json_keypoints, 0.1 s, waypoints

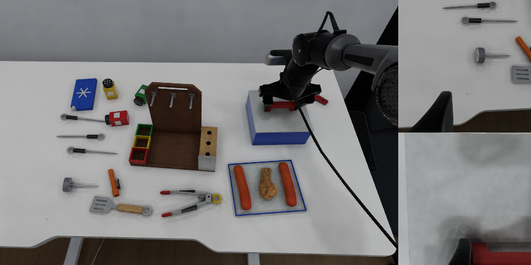R 472 -216 85, 17 1 -98, 5 -100 0, 72. L 84 310 288, 75 0 -67, -1 -100 -1, 100. Camera 9 -10 634, 56 1 -83, 2 -100 0
{"right": {"points": [451.3, -217.1, 203.4, 469.6, -170.1, 85.2, 474.6, -261.9, 85.2]}, "left": {"points": [-5.2, 310.1, 368.2, 83.9, 250.3, 287.7, 84.9, 370.1, 288.9]}}

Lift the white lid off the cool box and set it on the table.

{"right": {"points": [451.7, -219.5, 225.0, 470.0, -193.2, 106.5, 472.7, -244.7, 106.7]}}
